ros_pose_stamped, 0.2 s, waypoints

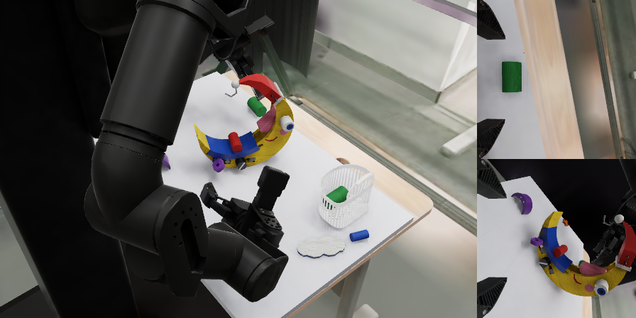R 131 -118 103, 35 86 -37, 73 -50 -46, 106. L 436 176 77, 40 -8 -91, -20 -98 0, 107. Camera -320 -720 898, 45 58 -68, 79 -61 0
right_pose: {position: {x: 0.1308, y: -0.1182, z: 0.1030}, orientation: {x: -0.784, y: -0.268, z: -0.368, w: 0.422}}
right_gripper: {position: 0.1061}
left_pose: {position: {x: 0.4357, y: 0.1758, z: 0.0775}, orientation: {x: 0.973, y: -0.096, z: 0.206, w: 0.022}}
left_gripper: {position: 0.1070}

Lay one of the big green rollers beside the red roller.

right_pose: {position: {x: 0.1308, y: -0.1181, z: 0.1030}, orientation: {x: -0.784, y: -0.268, z: -0.368, w: 0.422}}
right_gripper: {position: 0.1064}
left_pose: {position: {x: 0.4444, y: 0.1777, z: 0.0770}, orientation: {x: 0.976, y: -0.092, z: 0.198, w: 0.021}}
left_gripper: {position: 0.1072}
